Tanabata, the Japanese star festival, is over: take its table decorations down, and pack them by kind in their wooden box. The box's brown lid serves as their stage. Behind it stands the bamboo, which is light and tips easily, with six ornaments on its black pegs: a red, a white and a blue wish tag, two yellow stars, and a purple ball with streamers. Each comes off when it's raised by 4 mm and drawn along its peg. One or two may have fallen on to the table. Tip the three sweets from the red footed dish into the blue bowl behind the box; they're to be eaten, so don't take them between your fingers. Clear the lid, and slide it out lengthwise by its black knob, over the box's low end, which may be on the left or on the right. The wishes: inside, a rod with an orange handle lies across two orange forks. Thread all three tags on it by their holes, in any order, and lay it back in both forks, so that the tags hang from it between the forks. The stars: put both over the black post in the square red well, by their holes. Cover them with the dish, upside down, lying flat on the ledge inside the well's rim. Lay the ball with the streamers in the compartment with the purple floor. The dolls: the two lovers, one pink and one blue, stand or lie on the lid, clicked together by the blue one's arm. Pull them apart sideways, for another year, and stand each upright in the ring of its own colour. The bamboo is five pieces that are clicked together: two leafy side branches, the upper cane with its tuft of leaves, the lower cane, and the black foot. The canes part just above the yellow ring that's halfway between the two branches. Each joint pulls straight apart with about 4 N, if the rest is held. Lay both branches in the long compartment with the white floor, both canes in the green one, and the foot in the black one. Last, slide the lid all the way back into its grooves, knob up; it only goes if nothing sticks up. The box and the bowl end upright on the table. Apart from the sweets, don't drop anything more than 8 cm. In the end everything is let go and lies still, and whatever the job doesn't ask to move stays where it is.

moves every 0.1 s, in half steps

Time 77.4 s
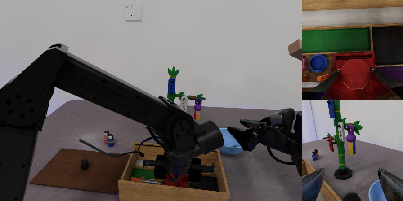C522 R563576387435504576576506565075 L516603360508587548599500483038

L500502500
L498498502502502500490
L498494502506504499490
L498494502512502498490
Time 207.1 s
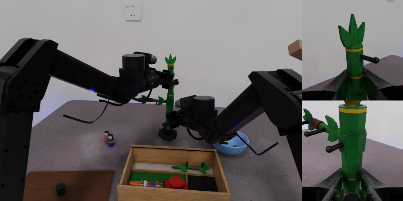C522 R517585428448518583585499553024 L519547428569501572572496431020

R503542491485500496490 L500482498506500497490
R503544491485500494490 L500486500
R503548491485500494490 L500490500
R503550491483500495490 L498490500
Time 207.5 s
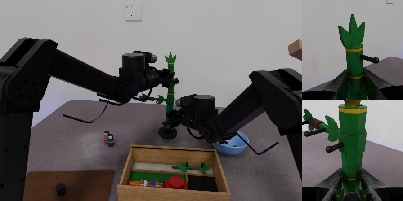C522 R517584428448517584585499553024 L519546428569500572572497431020

R502550489483500495490 L498492500
R502552489483500495490 L500494500
R502552489483500495490 L500496500
R502554489483500495490
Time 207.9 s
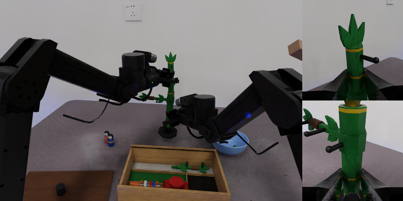C522 R517584428448516584585498553024 L519545428569499572572497431020

R502566489483500495490 L500516502
R500578490481498495490 L500536502
R500578488481498493490 L500552502
R502574486479498493490 L501564504
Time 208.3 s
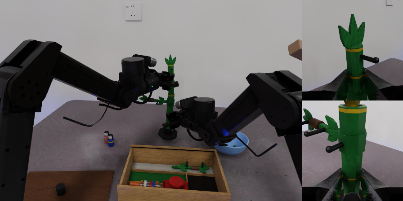C522 R518587428449516584585498552024 L519548427569496572572497430020

R500560488481498495490 L503564504
R498550488483498495490 L501568504494500503490
R496542486483498495490 L499548504492498503490
R496532486485498496490 L499526504492498503490
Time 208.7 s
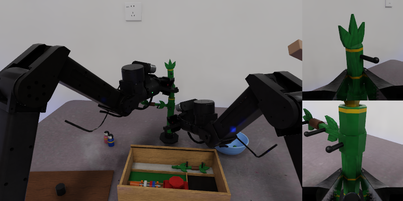C522 R518590428449521584585500552024 L519551427569493572572498430020

R496520488487498496490 L498508502492500503490
R498516488487498496490 L498496502494500503490
R496514488487498496490 L498488502496500503490
R496520486485498494490 L496484503498498500490
